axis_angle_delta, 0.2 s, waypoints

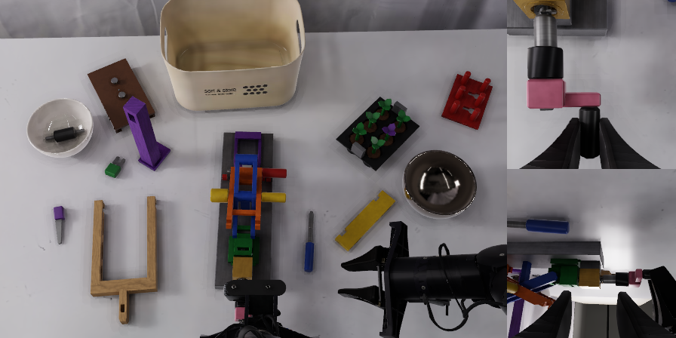R 249 -156 102, 19 76 -62, -98 21 -4, 33. L 183 -20 53, 34 -3 -94, -5 -100 1, 13. Camera -3 -4 968, 45 -1 -89, -3 -100 0

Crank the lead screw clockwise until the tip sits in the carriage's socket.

right position: 0.0 0.0 0.0; rotation: -0.70 0.12 0.71 0.1; gripper: 3.3
left position: 0.5 0.8 -1.3; rotation: 0.84 -0.36 0.41 1.5; gripper: 0.0
